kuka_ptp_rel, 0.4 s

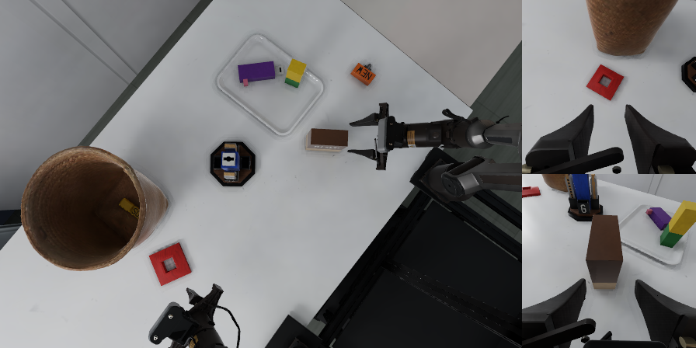R joints -19 88 -5 -66 -50 13, 247 -232 71, 67 46 -59, 58 -81 2, 65. L joints 5 73 -44 -7 30 6, 323 324 173, 57 3 -82, 4 -100 -1, 42. Camera 335 44 938, 5 -6 -100, -77 -64 0

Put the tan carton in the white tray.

R: PTP_REL {A1 8.75, A2 6.85, A3 -0.75, A4 12.14, A5 -1.53, A6 -6.15}
R: GRIP(65.5)
L: GRIP(42.4)
